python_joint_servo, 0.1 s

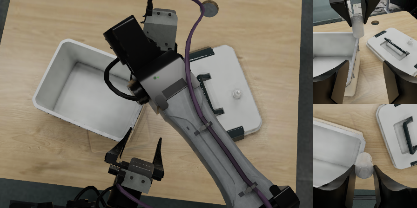R joints 42 107 108 -68 16 38, 325 22 197, 46 3 -89, 2 -100 -3, 30. L joints -79 61 14 48 -67 5, 203 25 179, 98 -19 0, -19 -98 -8, 60. Camera 99 -13 949, 23 3 -97, 12 -99 0
right.servo_j([0.728, 1.870, 1.877, -1.185, 0.282, 0.655])
right.gripper.move(0.030)
left.servo_j([-1.372, 1.072, 0.252, 0.833, -1.174, 0.087])
left.gripper.move(0.060)

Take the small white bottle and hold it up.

right.servo_j([0.669, 1.767, 1.817, -1.243, 0.350, 0.708])
right.gripper.move(0.000)
left.servo_j([-1.249, 1.371, 0.341, 1.192, -1.046, 0.140])
